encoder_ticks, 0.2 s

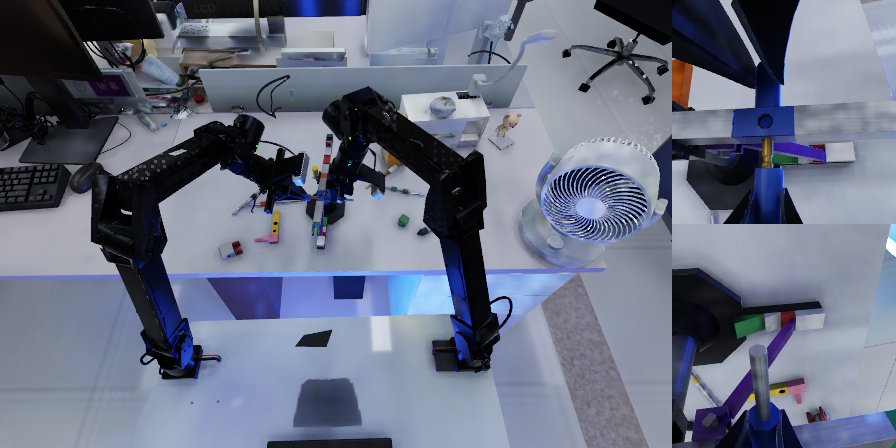R joints 32 121 116 -79 -18 132, 333 -25 137, -13 29 -95, -98 12 18, 14. L joints -20 105 84 -49 40 73, 340 51 139, -3 -71 -71, -98 14 -10, 13. Camera -195 -25 835, 54 0 -84, -3 -100 -1
2416,3426,3366,1144,1839,3545,14,1817,3245,3004,1494,2508,2884,13

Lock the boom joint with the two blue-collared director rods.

2416,3426,3366,1144,1839,3545,0,1812,3246,3007,1499,2503,2875,0
